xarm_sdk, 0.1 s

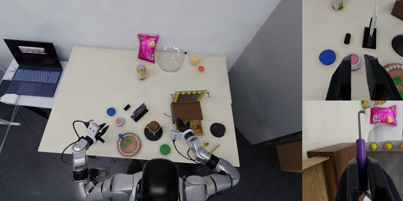R 327 -102 126, 80 44 -41, 47 -3 88, 12. L 257 284 173, 77 -47 -42, -52 -85 0, 16. Camera 56 42 1001, 40 2 -92, 7 -100 1
right.set_servo_cartesian([326.5, -102.2, 126.3, 114.9, -13.2, 112.6])
right.set_gripper_position(120)
left.set_servo_cartesian([257.0, 283.5, 173.4, 179.7, -65.2, -31.2])
left.set_gripper_position(163)

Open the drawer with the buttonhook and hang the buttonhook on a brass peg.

right.set_servo_cartesian([352.9, -96.1, 132.0, 116.8, -2.3, 116.9])
right.set_gripper_position(0)
left.set_servo_cartesian([257.0, 283.4, 173.4, 179.5, -65.2, -31.0])
left.set_gripper_position(180)
